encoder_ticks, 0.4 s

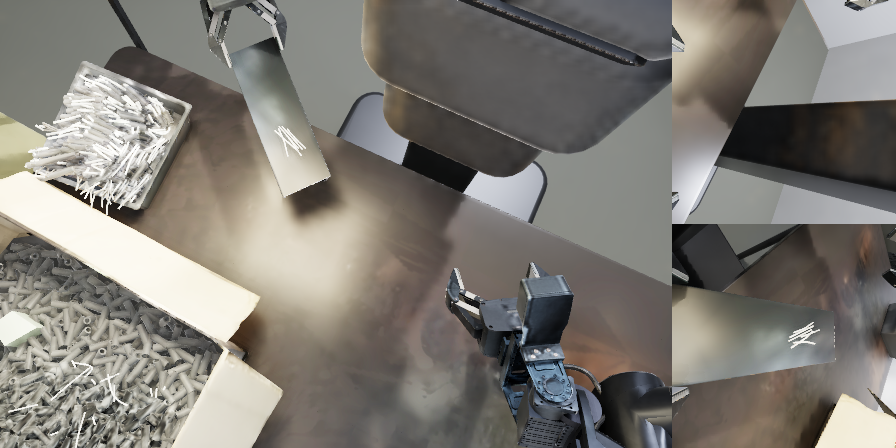R joints 94 -40 -12 -95 -3 -50 12, -63 -322 106, 53 57 -63, 74 -68 0, 76. L joints -25 58 -75 -110 4 -22 -75, 92 122 118, -73 -42 -55, -50 87 0, 95. Camera 305 -7 849, -24 -11 -96, -44 90 0
3120,1597,1915,962,2019,1477,2187,76,1767,2711,1189,802,2094,1794,1190,95

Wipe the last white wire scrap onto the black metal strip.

3154,1594,1901,989,1886,1445,2189,34,1767,2711,1189,801,2094,1794,1190,96
